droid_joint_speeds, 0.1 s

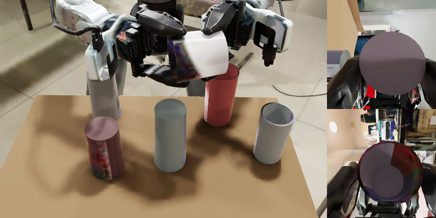R joints -35 -1 -15 48 76 49 22, 402 -3 113, 69 72 3, -1 5 -100, 67. L joints -19 10 0 16 -94 31 3, 395 39 116, 84 -55 -3, 0 -4 100, 63. Camera 806 -57 374, -75 5 -66, 8 100 -1

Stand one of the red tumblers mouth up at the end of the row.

[-0.01, -0.02, 0.02, 0.04, -0.03, -0.03, 0.06, 0.65, 0.03, -0.02, -0.01, -0.01, 0.01, -0.01, -0.08, 0.70]
